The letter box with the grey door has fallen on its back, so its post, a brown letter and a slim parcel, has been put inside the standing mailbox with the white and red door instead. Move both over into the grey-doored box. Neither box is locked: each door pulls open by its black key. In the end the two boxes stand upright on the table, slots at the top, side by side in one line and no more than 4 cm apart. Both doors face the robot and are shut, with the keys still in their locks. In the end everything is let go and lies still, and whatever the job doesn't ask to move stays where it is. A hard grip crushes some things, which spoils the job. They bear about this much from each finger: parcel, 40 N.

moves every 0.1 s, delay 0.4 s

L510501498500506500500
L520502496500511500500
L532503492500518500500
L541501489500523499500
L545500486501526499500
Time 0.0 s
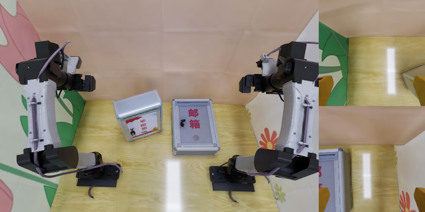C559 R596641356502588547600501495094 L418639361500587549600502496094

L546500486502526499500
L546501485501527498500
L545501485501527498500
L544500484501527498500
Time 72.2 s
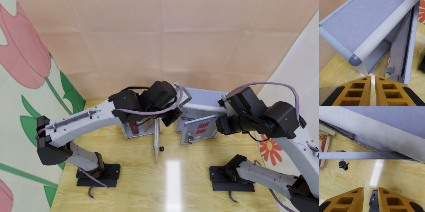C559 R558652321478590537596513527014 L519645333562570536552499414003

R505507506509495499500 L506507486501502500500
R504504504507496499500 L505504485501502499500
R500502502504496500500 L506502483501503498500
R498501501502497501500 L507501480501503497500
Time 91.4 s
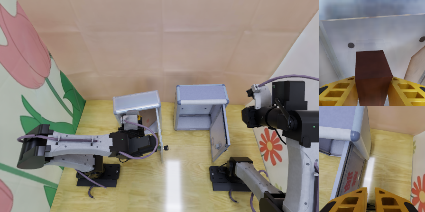C559 R579639326491582556599501515007 L469671342491523597600504508030

L504484500
L504488500
L504490493501502499500
L505491486501503499500
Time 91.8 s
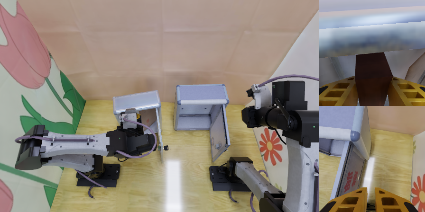C559 R579639326491582556599501515007 L469667342492524597600503507030

L510492481502505495500
L515492480503506490500
L516492480503507488500
L517491481503507488500
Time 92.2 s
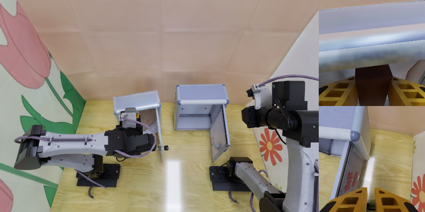C559 R579639326491582556599501515007 L468665342492524597600506507030

L517492482503507490500
L518492483503507491500
L518492484503508492500
L519491484502508493500
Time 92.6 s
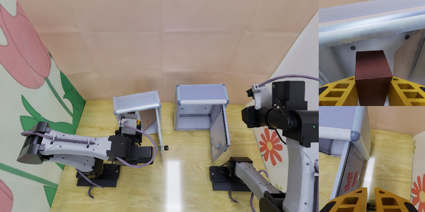C559 R579639326491582556599501515007 L470665335499525597600509498030

L520479482501510495500
L521468479499512496500
L521450480497513497500
L518439483496514499500
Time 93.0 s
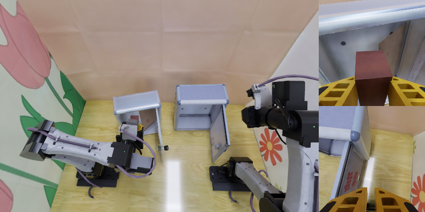C559 R579639326491582556599501515007 L474664328510525596599504489030

L511430491497512500500
L505429497498510504500
L500430503500507506500
L498431507500505506500
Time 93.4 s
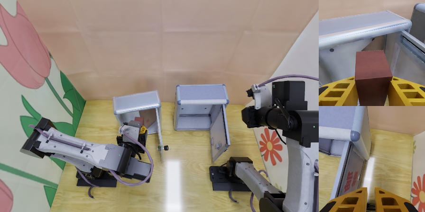C559 R579639326491582556599501515007 L480654322522528593597500477030

L496432511502502506500
L497432512504501506500
L505434511507500505500
L511434510509500504500
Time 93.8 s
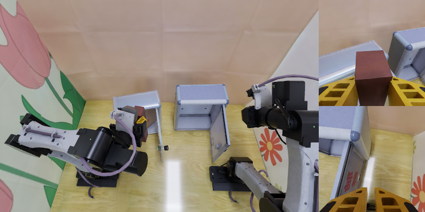C559 R579639326491582556599501515007 L482632320532531590594495468030

L528444507511498503500
L542452504512495502500
L549475501510494501500
L548493499508493500500
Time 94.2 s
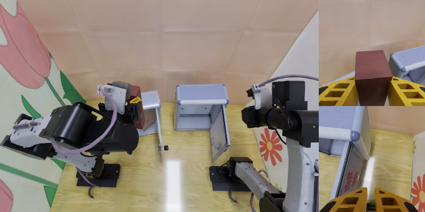C559 R579639326491582556599501515007 L481606324534529590594495466030

L542502499506493498500
L527499500505494496500
L526504500503495494500
L527509499502495494500
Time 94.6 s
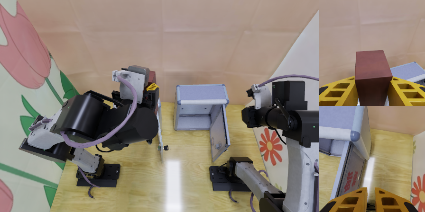C559 R579639326491582556599501515007 L495593324532521592595498468030

L534517498502494494500
L530516498502495496500
L528520499501496496500
L525520500501496494500
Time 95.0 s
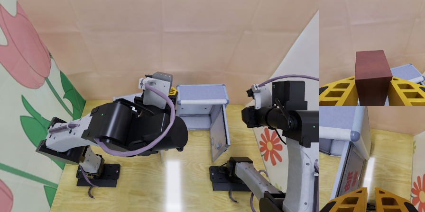C559 R579639326491582556599501515007 L506596323529518594596499471030

L528526501501495495500
L525526501502496499500
L526532503502496500500
L523534505501495500500
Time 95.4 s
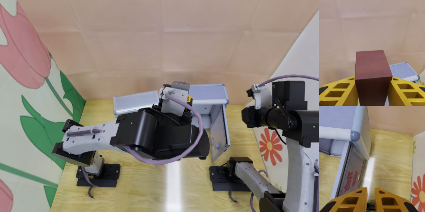C559 R579639326491582556599501515007 L515602322527518595596497473029

L523538506501495501500
L519532505501496500500
L518535506501496501500
L516537507501496501500
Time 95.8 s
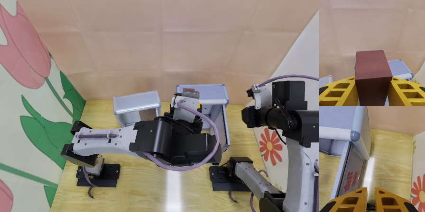C559 R579639326491582556599501515007 L523610321526518595597494475029

L518544509501496501500
L516539507501496502500
L513540508501496504500
L511542509500496503500
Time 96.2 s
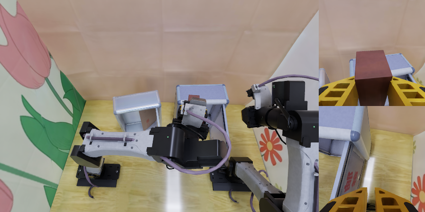C559 R579639326491582556599501515007 L528618322523518595597495477029

L511547511500496502500
L510540509500497502500
L509541509500497503500
L507543510500497503500
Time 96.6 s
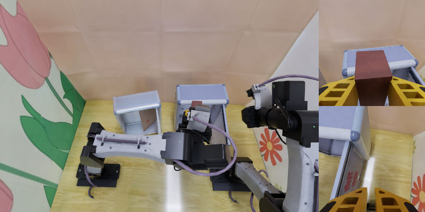C559 R579639326491582556599501515007 L532629323521519596598496480029

L507548512500497503500
L505538510500497504500
L504535509500498505500
L503530509500498503500
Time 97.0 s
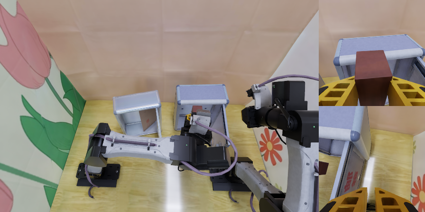C559 R579639326491582556599501515007 L535640326518520596598498482029

L502531509500497503500
L501530509500497504500
L502525507500498503500
L501522506
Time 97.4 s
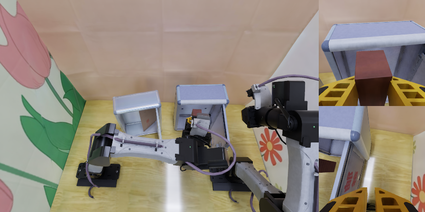C559 R579639326491582556599501515007 L536652328516521596599498484029

L500519506
L499519507501498503500
L499518507500498504500
L500518507501498503500
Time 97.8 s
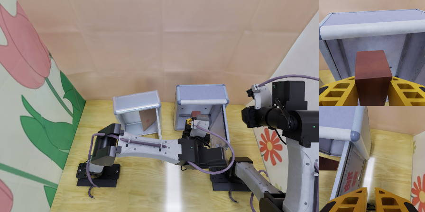C559 R579639326491582556599501515007 L537658330514522596599500485029

L501520506501498503500
L500519505501498503500
L500516505501498503500
L499512505
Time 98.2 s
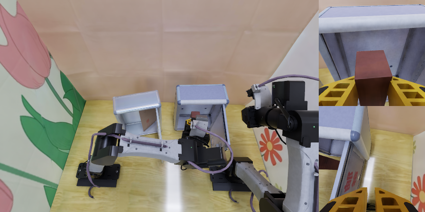C559 R579639326491582556599501515007 L537660331514523596599499486029

L499511504
L499511504
L499511504
L499509503
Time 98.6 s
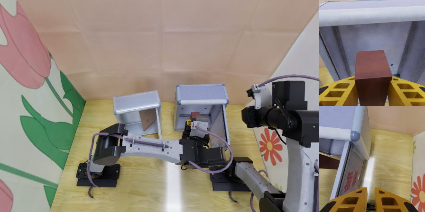C559 R579639326491582556599501515007 L537663331513523596599500486029

L500505502
hold
hold
L499498501
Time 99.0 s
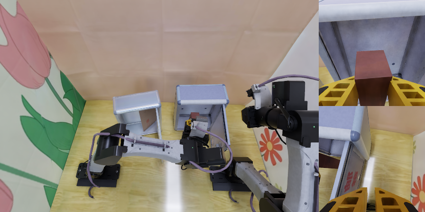C559 R579639326491582556599501515007 L537665332512523597599502487029

hold
hold
hold
hold
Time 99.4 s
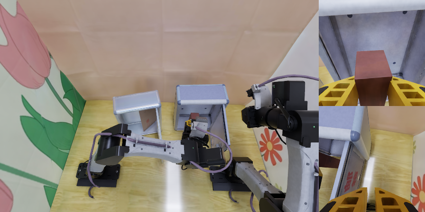C559 R579639326491582556599501515007 L537666332512523597599502488029

hold
L500499506
L499499513501498500500
L497499518501497502500
L497497519501497503500
L497498518502497503500
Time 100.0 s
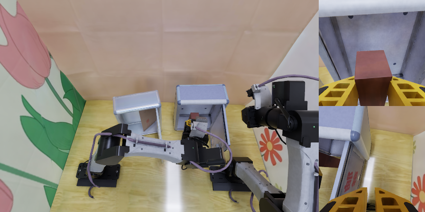C559 R579639326491582556599501515007 L537666333511522597599501488029

L498499517502498504500
L498501517502498504500
L497500518501498505500
L497500516501498506500
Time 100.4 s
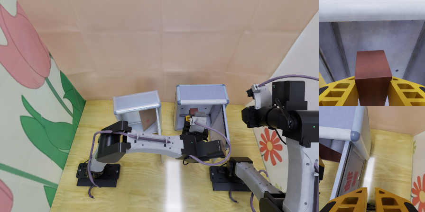C559 R579639326491582556599501515007 L537665339508521598600498492029

L498501515501498505500
L500504511501498505500
L500507509500499505500
L501510506500500504500
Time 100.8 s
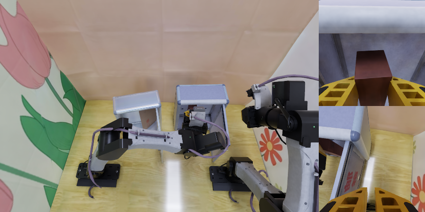C559 R579639326491582556599501515007 L536665345505518598600498496029

L501510504
L501511502500501504500
L501512502499501504500
L501510501499500504500
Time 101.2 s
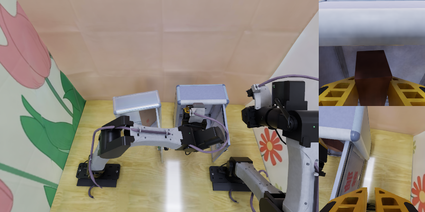C559 R579639326491582556599501515007 L535666349501517599600499499029

L502511501499500503500
L502511500
L502508500
L501505500
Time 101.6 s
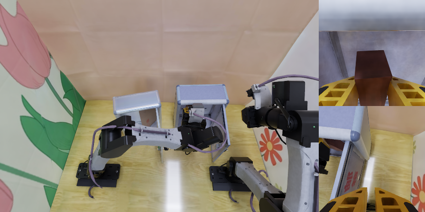C559 R579639326491582556599501515007 L535668350501516599600499499029

L501503500
L502503500
L502503500
L502502500
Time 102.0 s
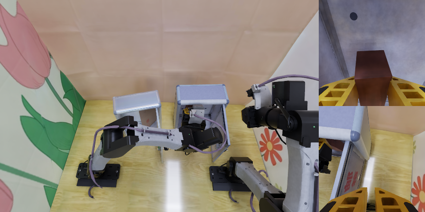C559 R579639326491582556599501515007 L535671351500516599600503499029

L501502500
hold
hold
hold
hold
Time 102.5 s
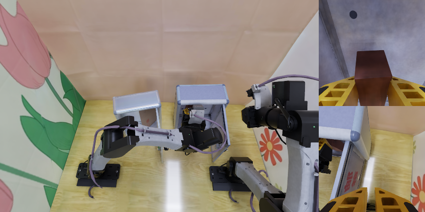C559 R579639326491582556599501515007 L535671351500516599600503499029

L501502500500501500514
L501503500500501500514
L500504499499501502508
L500503499
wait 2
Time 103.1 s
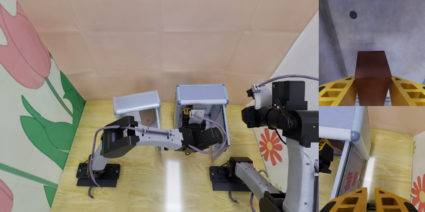C559 R579639326491582556599501515007 L536671351501516599600500499038

L500501496
L501499493499502501500
L502496486498503499500
L503493479498505499500
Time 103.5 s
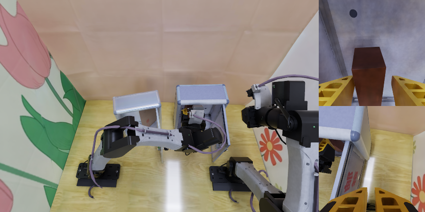C559 R579639326491582556599501515007 L536671351501516599600501499042

L505487474498505496500
L506481470498506494500
L507467467499507491500
L507454465499508489500
